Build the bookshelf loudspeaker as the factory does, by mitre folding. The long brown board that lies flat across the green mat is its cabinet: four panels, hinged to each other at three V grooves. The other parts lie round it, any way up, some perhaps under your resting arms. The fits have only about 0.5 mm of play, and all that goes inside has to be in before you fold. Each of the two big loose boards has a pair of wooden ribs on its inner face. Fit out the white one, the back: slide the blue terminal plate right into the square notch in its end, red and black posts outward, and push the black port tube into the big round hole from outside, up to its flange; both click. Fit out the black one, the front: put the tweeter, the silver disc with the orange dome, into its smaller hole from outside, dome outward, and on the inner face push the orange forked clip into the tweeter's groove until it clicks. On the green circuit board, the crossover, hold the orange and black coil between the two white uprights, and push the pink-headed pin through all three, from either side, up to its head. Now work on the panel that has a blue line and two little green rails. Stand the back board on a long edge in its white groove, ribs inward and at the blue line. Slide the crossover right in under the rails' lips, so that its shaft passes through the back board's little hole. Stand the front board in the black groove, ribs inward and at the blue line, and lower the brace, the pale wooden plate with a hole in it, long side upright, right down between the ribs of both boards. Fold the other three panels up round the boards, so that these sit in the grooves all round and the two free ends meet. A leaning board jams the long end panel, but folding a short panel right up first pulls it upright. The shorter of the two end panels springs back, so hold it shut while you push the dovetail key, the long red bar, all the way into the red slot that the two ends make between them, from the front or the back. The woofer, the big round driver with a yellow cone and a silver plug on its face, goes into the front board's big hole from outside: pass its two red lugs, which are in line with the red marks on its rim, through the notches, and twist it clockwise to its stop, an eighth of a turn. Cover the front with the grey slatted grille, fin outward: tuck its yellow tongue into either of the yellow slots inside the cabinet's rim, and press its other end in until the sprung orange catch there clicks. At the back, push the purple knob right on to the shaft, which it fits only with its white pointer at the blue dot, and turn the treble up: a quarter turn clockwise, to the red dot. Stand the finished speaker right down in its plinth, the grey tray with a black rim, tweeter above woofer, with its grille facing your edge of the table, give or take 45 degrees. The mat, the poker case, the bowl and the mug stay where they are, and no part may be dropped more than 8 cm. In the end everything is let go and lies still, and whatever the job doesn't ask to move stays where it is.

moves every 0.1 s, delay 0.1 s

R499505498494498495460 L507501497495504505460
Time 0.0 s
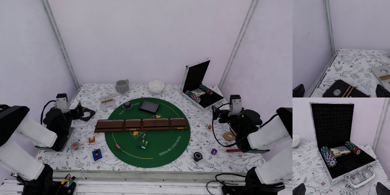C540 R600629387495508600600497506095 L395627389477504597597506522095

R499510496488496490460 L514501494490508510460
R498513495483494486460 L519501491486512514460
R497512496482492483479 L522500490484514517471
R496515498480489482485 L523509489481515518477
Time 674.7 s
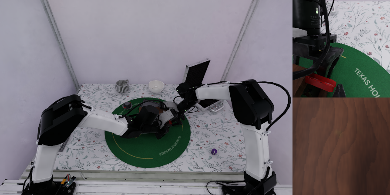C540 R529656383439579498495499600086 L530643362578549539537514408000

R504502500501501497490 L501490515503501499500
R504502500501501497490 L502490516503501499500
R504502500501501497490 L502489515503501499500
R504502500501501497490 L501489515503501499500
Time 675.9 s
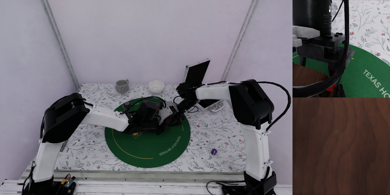C540 R529656383439579498495499600086 L530644367578550538537514408000

R504502500501501497490 L501487520504501498500
R504502500501501497490 L499487523504500498500
R504502500501501497490 L499486523505499498500
R504502500501501497490 L498486524505498498500
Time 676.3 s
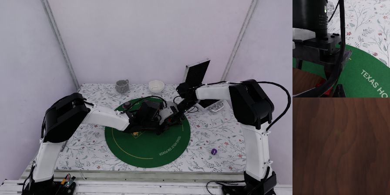C540 R529656383439579498496499600086 L531644366579551535534512407000

R504502500501501497490 L498486524505498498500
R504502500501501497490 L498486524506498497500
R504502500501501497490 L498486524506498497500
R504502500501501497490 L497486524506498497500
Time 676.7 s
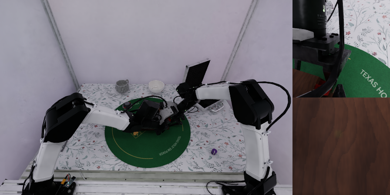C540 R528656383439579498496499600086 L531644366579551534533512406000

R504502499501501497490 L498486523506497497500
R504502498501500497490 L498486521506497497500
R504502497501499497490 L498485519505496497500
R504502496501499497490 L498485519505496497500
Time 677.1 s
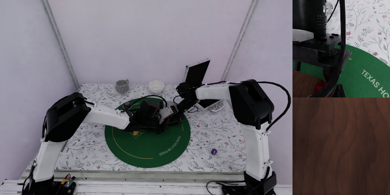C540 R529656384439580499498499600086 L531644367579552533532512406000

R504502496501499497490 L498486519505496497500
R504502496501499497490 L499491508503498498500
R504502496500499497490 L500496500501499499500
R504502497500499497490 L501500493500500500500
R504502497500499497490 L501501491
R504502497 L501497487503497504500
R504502497 L501493481506494508500
R504502497 L500492483510490514500
R504502497 L499489486512488517500
R504502497 L501483489513488517500
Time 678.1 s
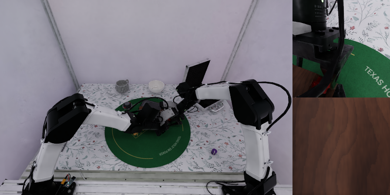C540 R529656384440580500498498600086 L531646366570557543538521410000

R504502497 L499483494513488516500
R504502497 L495491497509492513500
R503502497 L493499498505495510500
R503502497 L493503499503497507500
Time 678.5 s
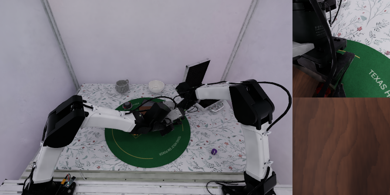C540 R529656384441581500498498600086 L532641366562558553542533415000

R503502497 L495502498502498505500
R503502497 L497501497502498504500
R503502497 L498500497501498503500
R503502497 L498499497501498503500
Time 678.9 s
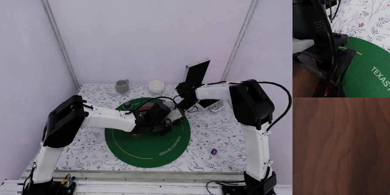C540 R529656384441581500498498600086 L531641366560559554541535416000

R503502497 L498499497501498502500
R503502497 L499499497
R503502497 L501499495
R503502497 L503500493
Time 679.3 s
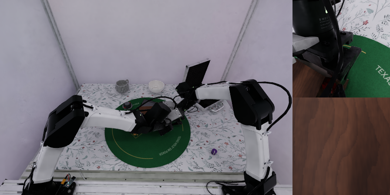C540 R529656384441581500498498600086 L530641368556560557543538418000

R503502497 L503500493
R503502497 L503499494
R503502497 L503499495
R503502497 L502499495
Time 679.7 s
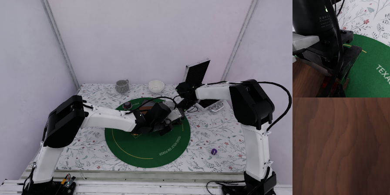C540 R529656383441581500498498600086 L530642367556560557543538418000

R503502497 L502499497
R503502497 L501499498
R503502497
R503502498
R503502498
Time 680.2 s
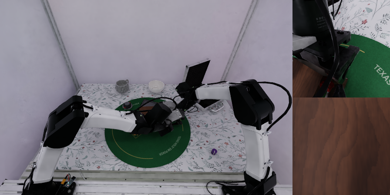C540 R529656383441581500497498600086 L530642367556560557543538418000

R503502498
R503502498
R503502498
R503502498
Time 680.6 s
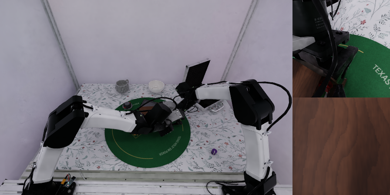C540 R529656383441581500497498600086 L530642366557560556542537417000

R503502498
R503502498 L500499503
R503502498 L500498506
R503502498 L500498508501499500500
R503502498 L500497510
R503502498 L499497513
R503502498 L498498515501498500500
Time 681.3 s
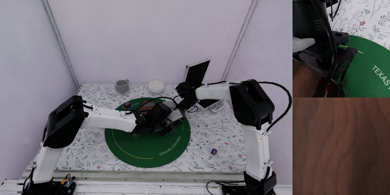C540 R529656383441581500497498600086 L531641366558560556542537417000

R503502498 L497500516
R503502498 L497500518
R503502498 L497500520
R503502498 L498500522502498500500
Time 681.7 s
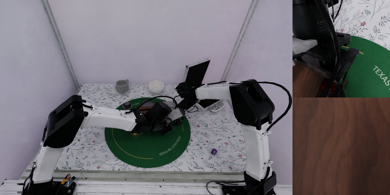C540 R529656383441581500497498600086 L531641367558560555542536417000

R503502498 L498501524503498500500
R503502498 L498501524503497500500
R503502498 L498501523504497500500
R503502498 L498501523504496499500
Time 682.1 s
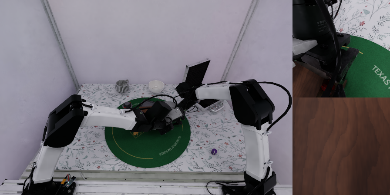C540 R529656383441581500497498600086 L531641367558562554541535416000

R503502498 L498500524504496499500
R503502498 L498501524504496499500
R503502498 L498501524504496499500
R502502498 L497501523504496499500
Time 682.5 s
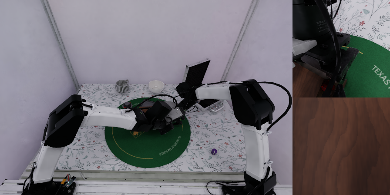C540 R529656383441581500497497600086 L531641367558562553540535416000

R502502497 L500500500500500500500
R502502497
R502502497
R502502497
R502502497
R502502497 L500500500
R502502497
R502502497
R502502497
R502502497
R502502497
R502502497
R502502497
R502502497
R502502497
R502502498
R501501499499500500514 L500500499
R500500500500500500510 L500500498
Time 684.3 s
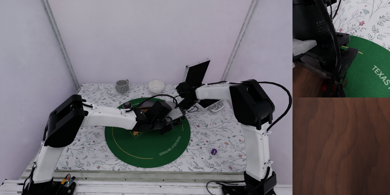C540 R529656383441581500497497600086 L531641367558562553540535416000

R500500500500500500509 L500500497
R494494505500502505500 L500500496
R492492505499503507500 L500500496
R491491505498504509500 L501500496
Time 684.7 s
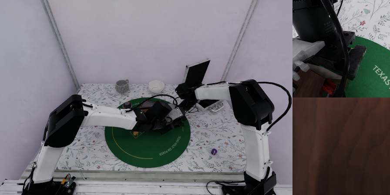C540 R532658382448586500493496600095 L531641367557562554541536416000

R490490506498504509500 L501500495
R490490506498504509500 L501500495
R490490505498504509500 L501500495
R490490505498503509500 L500500496
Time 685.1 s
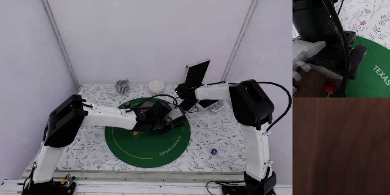C540 R532658382449586500494497600095 L531641367557562554541536416000

R491491506499503509500 L500500497
R491491505500501508500 L500500498
R492492505501500507500 L500500498
R493493505502499505500
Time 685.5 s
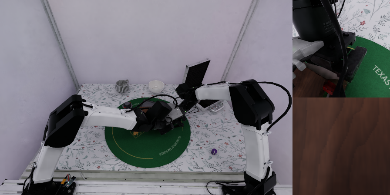C540 R531657382445584498497500600095 L531641367557562554541536416000

R495494505503499504500
R497496506503499502500
R499497506503499501500
R499498505
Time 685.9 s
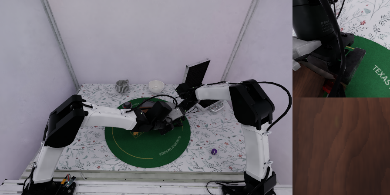C540 R529656382442582498497500600095 L531641367557562555541536416000

R500498505
R500498504
R500499504
R500499503
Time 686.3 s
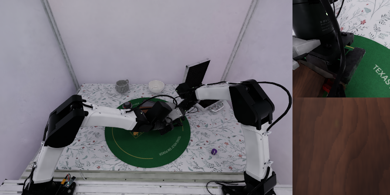C540 R529656382442581498496499600095 L531641367556562555541536416000

R500499503
R500499503
R501499503
R501499502
R501500502
hold
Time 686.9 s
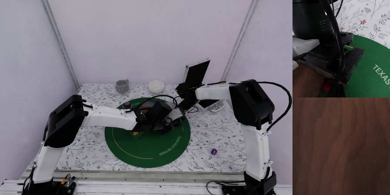C540 R529656382441581499495498600095 L531641367556562555541536416000

hold
R499500501500501499480
R497500501500501499479
R497501500500501499486
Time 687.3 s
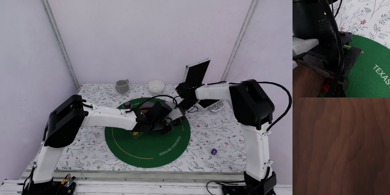C540 R529656383442581499495497600086 L531641367556562555541536416000

R498501501500502499489
R498501501500502499489
R498501501500502499489
R498501501
R498501501
R498501501
hold
R499501501
hold
L499499503
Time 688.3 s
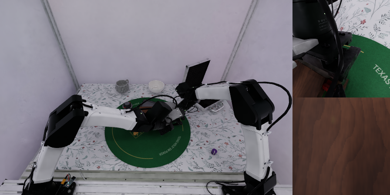C540 R529656383442581499495498600086 L530641367556562555541536416000

L498498505
L498498508501499499500
L498497509
L498497510
L498497512
L498497513
L498497515
L498497517
L499497517
